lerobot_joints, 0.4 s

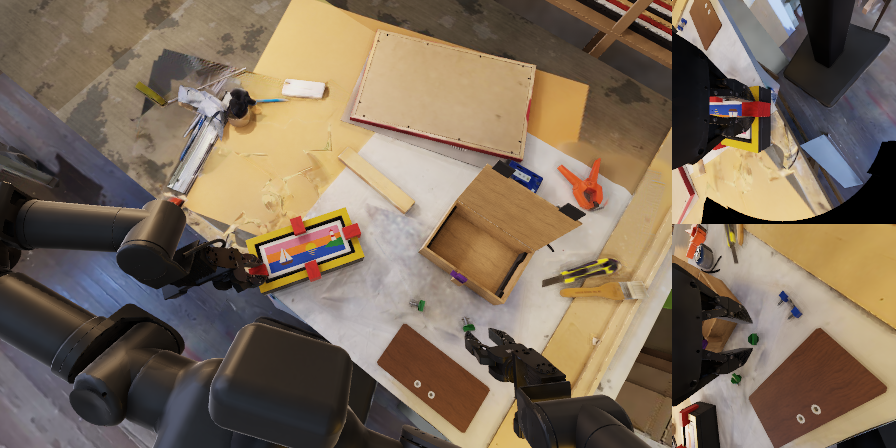R joints 2 -141 45 -141 81 1 -2, 275 -367 55, 34 18 -92, -47 88 0, 49. L joints 45 102 44 -153 -57 -53 -37, 228 183 76, 22 -24 -95, 76 65 1, 30. Camera 158 -38 957, 27 9 -96, 36 -93 1
{"right_j1.pos": 2.2, "right_j2.pos": -141.2, "right_j3.pos": 44.9, "right_j4.pos": -141.0, "right_j5.pos": 81.3, "right_j6.pos": 1.4, "right_j7.pos": -1.8, "right_grip.pos": 46, "left_j1.pos": 44.8, "left_j2.pos": 102.3, "left_j3.pos": 43.8, "left_j4.pos": -152.8, "left_j5.pos": -57.2, "left_j6.pos": -53.4, "left_j7.pos": -37.4, "left_grip.pos": 27}

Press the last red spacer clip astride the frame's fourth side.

{"right_j1.pos": 2.2, "right_j2.pos": -141.2, "right_j3.pos": 44.9, "right_j4.pos": -141.0, "right_j5.pos": 81.3, "right_j6.pos": 1.4, "right_j7.pos": -1.8, "right_grip.pos": 45, "left_j1.pos": 40.7, "left_j2.pos": 86.2, "left_j3.pos": 44.4, "left_j4.pos": -155.9, "left_j5.pos": -58.7, "left_j6.pos": -68.1, "left_j7.pos": -36.1, "left_grip.pos": 0}
